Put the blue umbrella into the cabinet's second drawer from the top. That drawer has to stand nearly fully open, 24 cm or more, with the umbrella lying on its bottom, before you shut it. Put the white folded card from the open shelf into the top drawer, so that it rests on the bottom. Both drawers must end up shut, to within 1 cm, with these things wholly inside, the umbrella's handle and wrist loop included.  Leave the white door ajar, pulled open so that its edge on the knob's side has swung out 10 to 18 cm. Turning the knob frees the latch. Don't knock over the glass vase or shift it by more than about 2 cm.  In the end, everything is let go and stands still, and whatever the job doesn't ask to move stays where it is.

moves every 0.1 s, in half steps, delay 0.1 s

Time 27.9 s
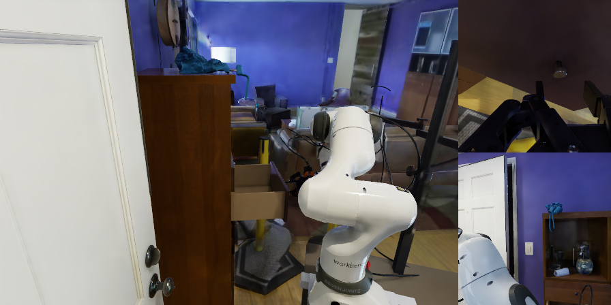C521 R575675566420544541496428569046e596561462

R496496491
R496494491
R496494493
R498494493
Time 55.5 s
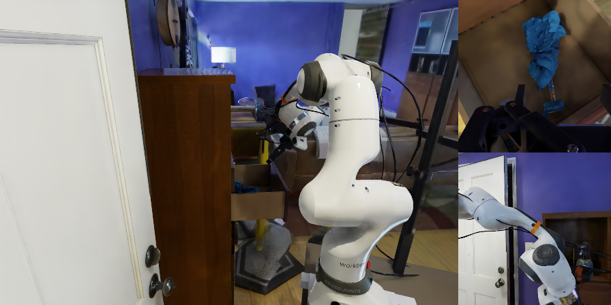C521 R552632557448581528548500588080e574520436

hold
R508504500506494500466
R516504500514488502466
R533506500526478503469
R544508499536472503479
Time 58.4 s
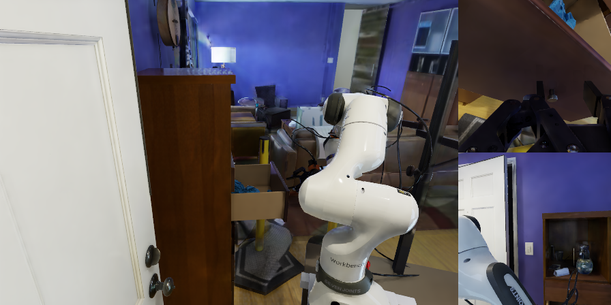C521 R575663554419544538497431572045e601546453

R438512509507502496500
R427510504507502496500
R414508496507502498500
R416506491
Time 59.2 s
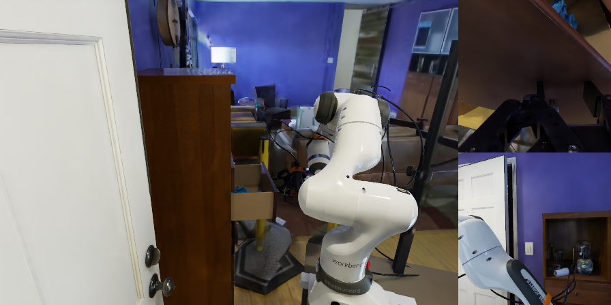C521 R552665556419543539497430571046e593546456

R395500483
R401500483
R399500482
R397500482
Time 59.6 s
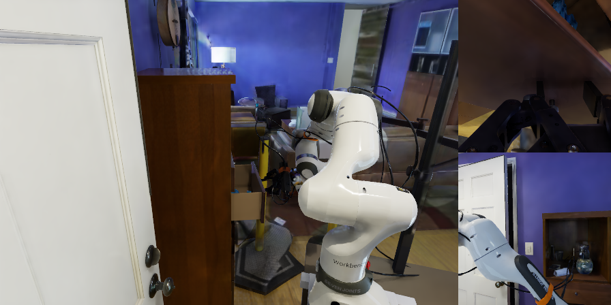C521 R538665555419543539497430571046e588544456

R401500483
R399500482
R397500482e440490501
R403500483e442490500
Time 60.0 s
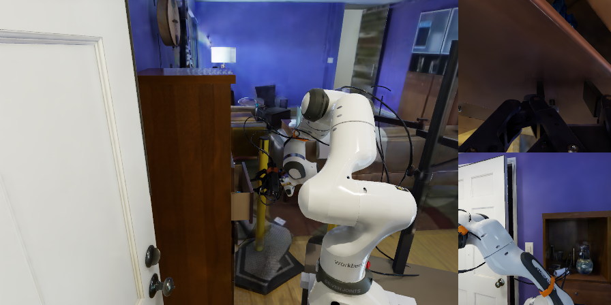C521 R525665554419543539497430571046e583544457

R411502483
R423502484
R437502488
R451502489
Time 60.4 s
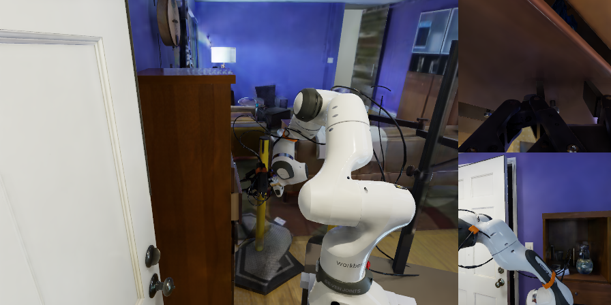C521 R514665553419543539497430571046e578544458

R461504492503502495500
R467504493503502495500
R469504494505500495500
R469504494505500497500
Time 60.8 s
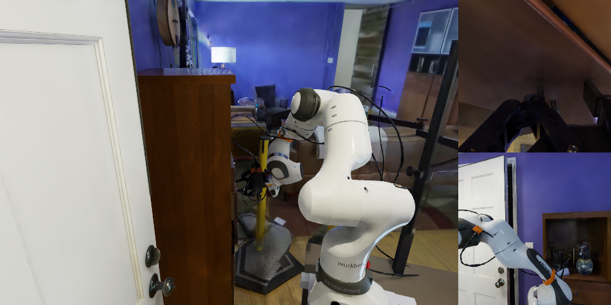C521 R509665552419544539496430571046e576544458

R469504494
R468504496
R470506496
R476506498505502497500
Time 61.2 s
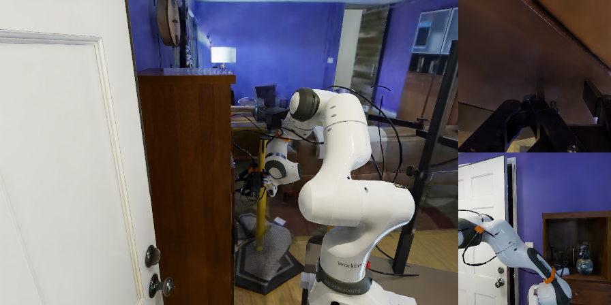C521 R506665552419544539496430571046e575544458

R478506496
R478506496
R478506496
R479506495
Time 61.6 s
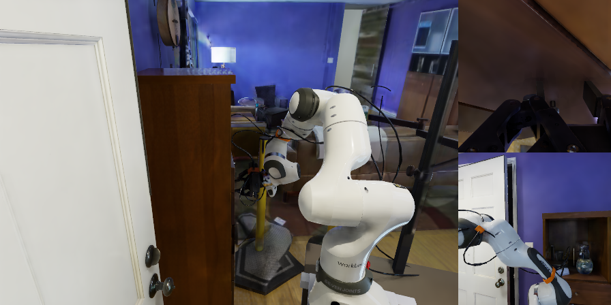C521 R506665552419544539497430571046e574544458

R479506495
R479506495
R479506493
R479506493
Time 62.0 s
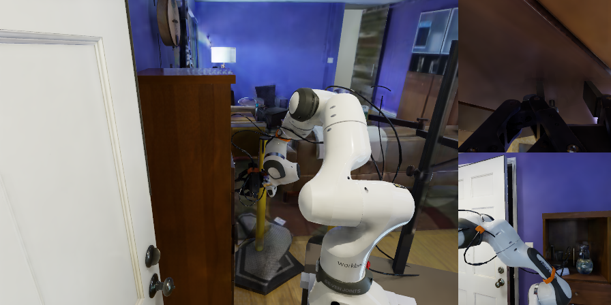C521 R506665553420544540497429571046e575543457

R479506493
R503500488
R528496487
R557470486
R585446485
R587404489
R576372493
R555352494
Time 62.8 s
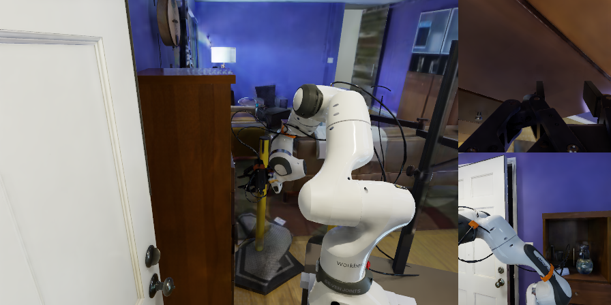C521 R516655555420542542497427569046e577538453

R539346492
R518376492495498497500
R504408493494498499500
R480462497494498499500
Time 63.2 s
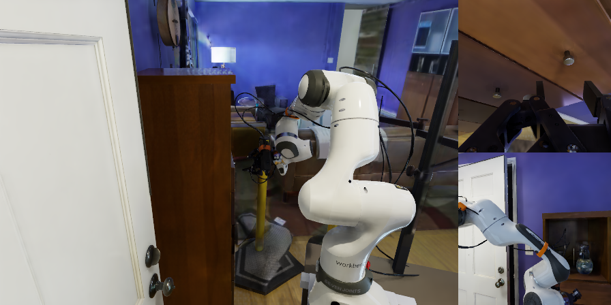C521 R518633558420542542497427568046e577528445

R460504502494498499500
R444534510494498499500
R436548525
R454540527e471536534
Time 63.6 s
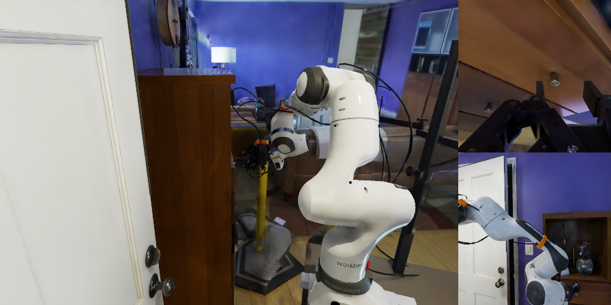C521 R512632557419543540495427569046e575527444

R477532527e477528525
R498522522
R513514520
R513510516498504500460
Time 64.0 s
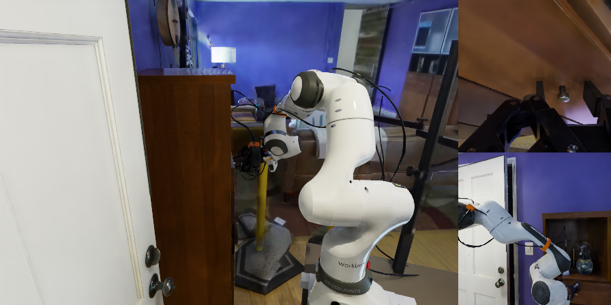C521 R506635559419544539494428569046e572530447

R511510513498504500460
R508508510498504500460
R502506507498502500468
R500504502500502500477
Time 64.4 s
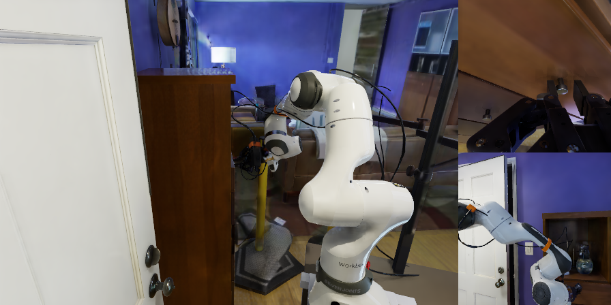C521 R508636560420544540495428570018e572530447

R499500504500500500487
R499500504500500500487
R499500504500500500487
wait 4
R524500504
R548500506
R579500508
R605500510
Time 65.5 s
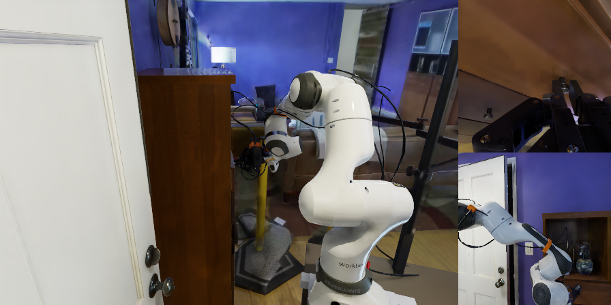C521 R509637560419544539495429570013e572530448

R623500511
R633500512
R637500513
R633500512
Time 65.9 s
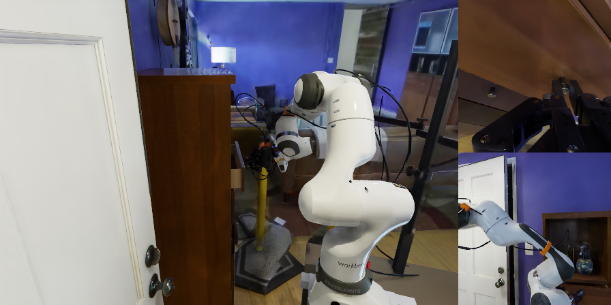C521 R523637561418543538496429570013e576530448

R629500511
R627500512
R623500511
R621500511
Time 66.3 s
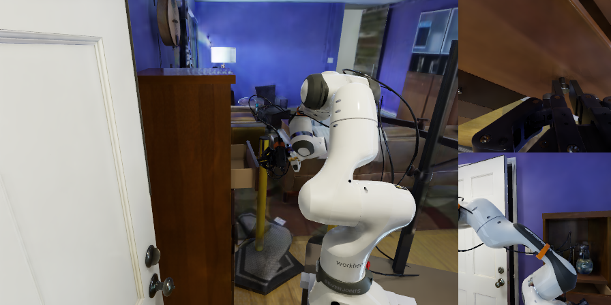C521 R539637562419543539496428570013e581531447

R619500512
R613500511
R588500510
R576500509
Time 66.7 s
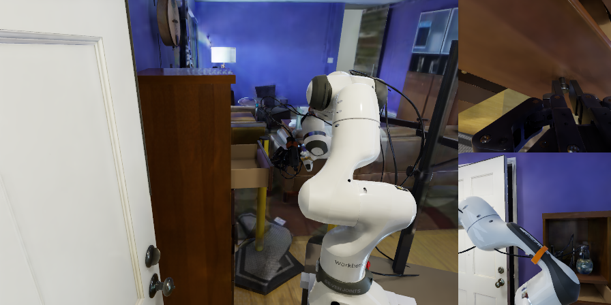C521 R552637563419544540496429570013e585531447

R564500508
R558500507
R556500508
R552500507
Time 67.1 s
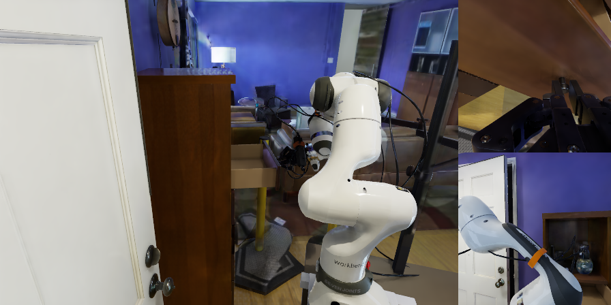C521 R560637563420544540496428570013e588532448

R546500508
R542500507
R540500506
R540500506
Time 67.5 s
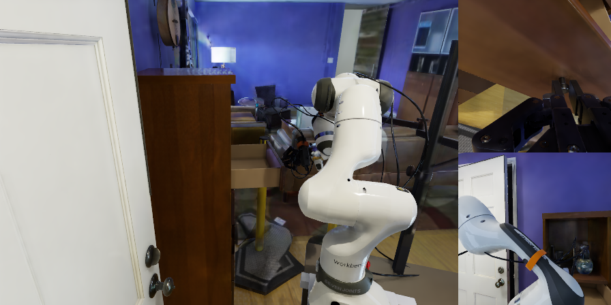C521 R563637563420544540496428570013e589533448

R540500506
R533500507
R530500506
R523500506
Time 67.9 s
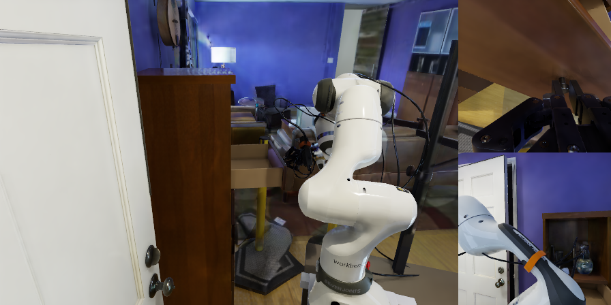C521 R566637564420544540496428570013e590533448

R521500505
R519500505
R519500505
R519500505
R519500505
R519500505500500500532
R519500505500500500532
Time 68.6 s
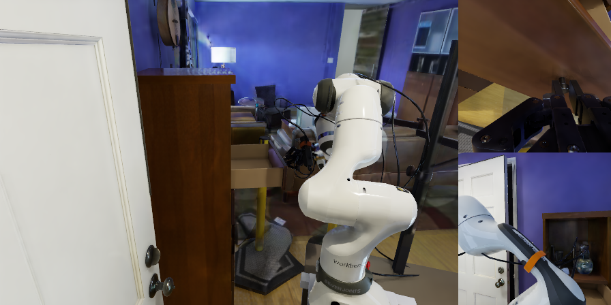C521 R566637564420544540496428570013e591533448

R519500505500500500532
R513502499500498500522
R501504494498496500513
R490500491
